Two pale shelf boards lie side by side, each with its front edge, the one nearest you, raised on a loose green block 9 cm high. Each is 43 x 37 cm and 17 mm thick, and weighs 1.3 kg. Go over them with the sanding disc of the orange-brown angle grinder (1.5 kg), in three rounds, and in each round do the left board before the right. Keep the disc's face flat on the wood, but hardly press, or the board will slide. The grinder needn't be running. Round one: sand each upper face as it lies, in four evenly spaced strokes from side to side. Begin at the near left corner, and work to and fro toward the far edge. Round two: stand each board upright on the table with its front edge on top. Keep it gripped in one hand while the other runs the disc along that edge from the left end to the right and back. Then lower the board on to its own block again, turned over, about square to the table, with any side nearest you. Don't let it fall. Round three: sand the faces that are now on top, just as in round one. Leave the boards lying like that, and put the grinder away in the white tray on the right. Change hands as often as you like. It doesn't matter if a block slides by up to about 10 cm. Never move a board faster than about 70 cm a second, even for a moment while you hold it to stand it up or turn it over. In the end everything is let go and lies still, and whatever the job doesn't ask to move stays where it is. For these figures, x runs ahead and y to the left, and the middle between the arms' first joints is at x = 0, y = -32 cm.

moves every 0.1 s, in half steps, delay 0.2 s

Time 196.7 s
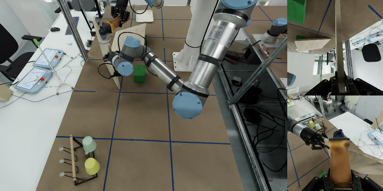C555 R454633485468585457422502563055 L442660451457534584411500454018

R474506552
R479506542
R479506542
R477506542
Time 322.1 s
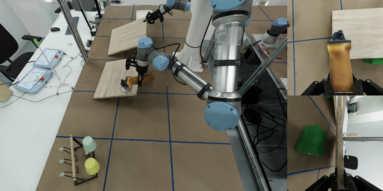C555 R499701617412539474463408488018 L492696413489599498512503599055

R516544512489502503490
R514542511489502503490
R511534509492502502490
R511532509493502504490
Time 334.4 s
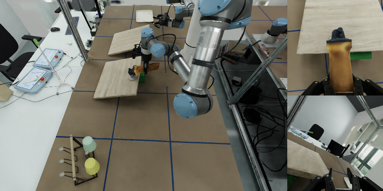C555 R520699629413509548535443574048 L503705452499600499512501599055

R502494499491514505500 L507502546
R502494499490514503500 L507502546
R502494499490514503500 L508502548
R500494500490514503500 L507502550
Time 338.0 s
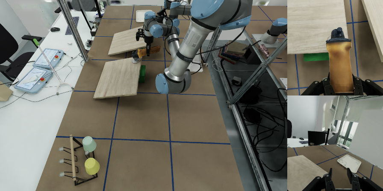C555 R523694628445526579576476561048 L508706502499600498512502599055

R501494496489514503500 L455512509
R501494496489514503500 L452512508
R501494498489514503500 L452512508
R501496498489514503500 L452512508
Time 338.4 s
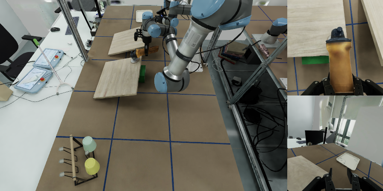C555 R524693628449528581579479557048 L504707503500600498512502599055

R501496496489514503500 L452512508
R501496496489514503500 L452512508
R501496496489514503500 L452512508
R501494496489514503500 L452512508
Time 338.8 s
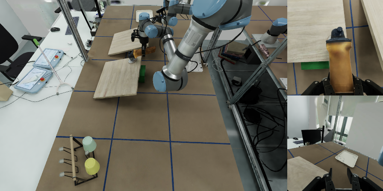C555 R524693627453532582582482554048 L498709503500600498512502599055

R503494495490512503500 L452512508
R503494495490512503500 L452512508
R503496495490512503500 L452512508
R501496496489514503500 L452510508
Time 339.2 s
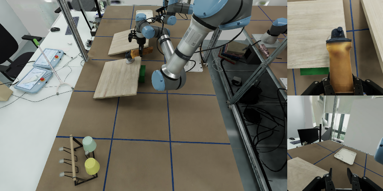C555 R524692627457535583585485550048 L493711504500600498512502599055

R501496496489514503500 L463508494
R501496496489514503500 L473504481
R500496494489514503500 L482502468
R502496493489514503500 L488502460
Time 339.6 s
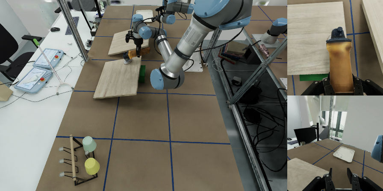C555 R525692627461538584588488546048 L488712504500600498512502599055

R502496493489514503500 L492502452
R502496493489514503500 L494500452
R503496495489514503500 L493498450
R501496496489512503500 L495498456
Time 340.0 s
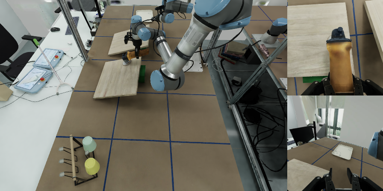C555 R525692626466541584591491541048 L486712499500600498512502599055

R501496496489512503500 L495498456
R501496496489512503500 L495498456
R500496494489512503500 L494500454
R502496493489514503500 L496500451
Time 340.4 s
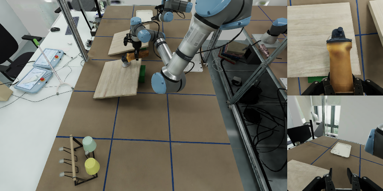C555 R526691626470545584593494537048 L485712494500600498512502599055

R502496493489514503500 L495500449
R502496493489514503500 L495500449
R502496493487514504500 L495498449
R500496494489512503500 L495498456
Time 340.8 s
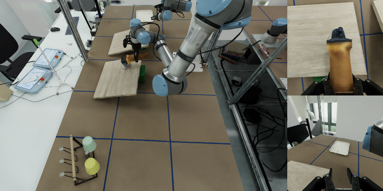C555 R526691625474549583595497532048 L485712488500600498512502599055

R500496494488512502500 L495498456
R500496494488512502500 L495498456
R502496493488512502500 L494500454
R502498493488512502500 L496500451
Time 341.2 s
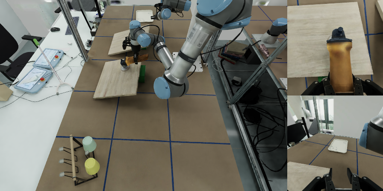C555 R527691624478552582596499527048 L484712483500600498512502599055

R502498493489512503500 L496500451
R502498493487514504500 L496500451
R502496493487514504500 L495498449
R500496494489512503500 L495498456
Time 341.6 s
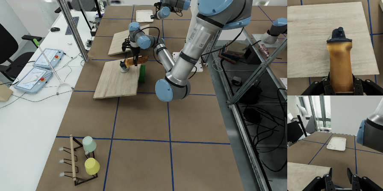C555 R527691624481556581598501522048 L484712477500600498512502599055

R500496494488512502500 L495498456
R500498494488512502500 L495498456
R500498494488512502500 L494498454
R502498493488512502500 L496500451
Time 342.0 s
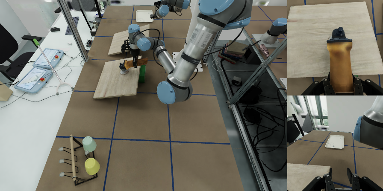C555 R527691623485560578599503517048 L483712472500600498512502599055

R502498493486512502500 L496500451
R502498493486512502500 L496500451
R502498493486512502500 L495500449
R500498494488512502500 L495498456
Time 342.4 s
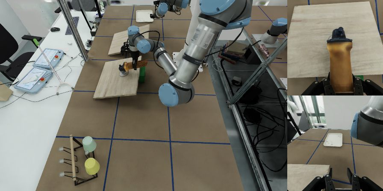C555 R528691622489564576599504512048 L482712466500600498512502599055

R501498496488512502500 L495498456499500498490
R500498494488512502500 L495498456
R500498494488512502500 L496498453
R502498493488512502500 L496500451
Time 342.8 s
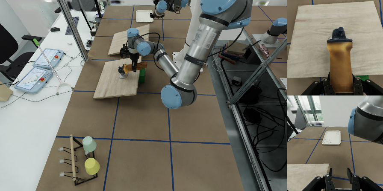C555 R528690621492568573600505507048 L482712460500600498512502599055

R502498493488512502500 L496500451
R502498493486512502500 L495500449
R503498495486512502500 L495500449
R501498496488510502500 L495498456
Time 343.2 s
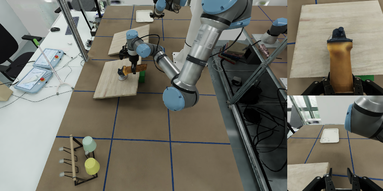C555 R529690620495572569600505502048 L481712455500600498512502599055

R501498496488510502500 L495498456
R501498496488512502500 L495498456
R502500493488512502500 L496498453
R502500493486512502500 L496500451
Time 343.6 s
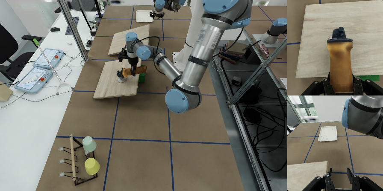C555 R529690620498575566600506497048 L480712449500600498512502599055

R502500493486512502500 L496500451
R502500493486512502500 L496500451
R502498493486512502500 L496498451
R500498494488510502500 L495498456
